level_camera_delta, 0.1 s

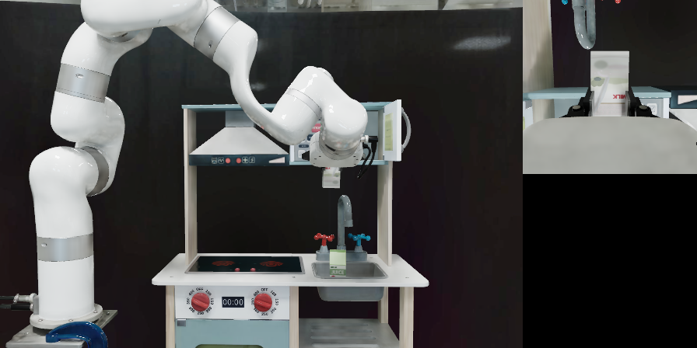R 157 21 1054, 6 29 95, -100 -1 7, 31. Camera 269, 0 4 100, 100 1 0

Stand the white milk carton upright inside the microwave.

R532450504500497498497
